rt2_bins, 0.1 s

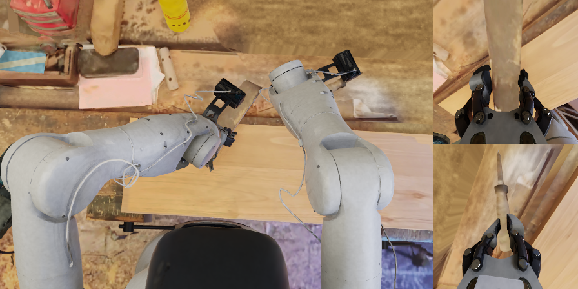R 537 -275 93, 24 -46 -85, -89 -45 -1, 13. L 427 -15 118, 32 -26 -91, -55 -83 4, 54. Camera 199 -11 1194, 17 1 -99, 4 -100 0

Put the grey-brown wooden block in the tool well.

0 129 128 116 127 129 128 255 140 130 128 128 127 115 228
